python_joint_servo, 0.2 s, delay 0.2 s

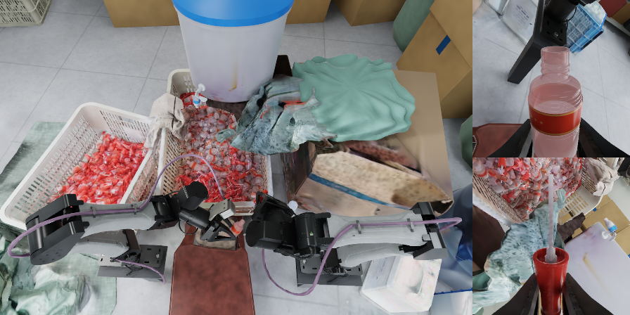R joints 91 65 53 -49 57 -84, 137 -82 597, 83 29 -48, 4 82 56, 16. L joints -61 71 25 9 40 -12, 58 2 487, -26 -85 -46, -84 -4 54, 29. Camera -164 -1 1324, 50 0 -86, 3 -100 2
right.servo_j([1.592, 1.126, 0.927, -0.855, 0.991, -1.471])
right.gripper.move(0.016)
left.servo_j([-1.063, 1.236, 0.437, 0.154, 0.694, -0.211])
left.gripper.move(0.029)

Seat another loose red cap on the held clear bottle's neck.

right.servo_j([1.663, 1.127, 0.890, -0.848, 1.070, -1.423])
right.gripper.move(0.000)
left.gripper.move(0.000)
